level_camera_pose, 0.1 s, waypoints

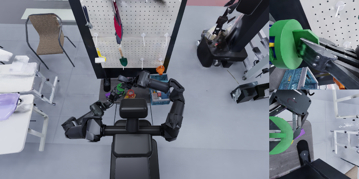R -119 1164 633, -60 78 19, 16 -12 98, 8. L -141 1234 642, 52 17 84, 79 26 -55, 62. Camera 1480, 0 89 46, 100 0 0
R470791408440578519516488598008 L465809410552517584579526445062

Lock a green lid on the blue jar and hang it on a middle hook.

R470791408443577529538493592000 L465808410552516584579527445022
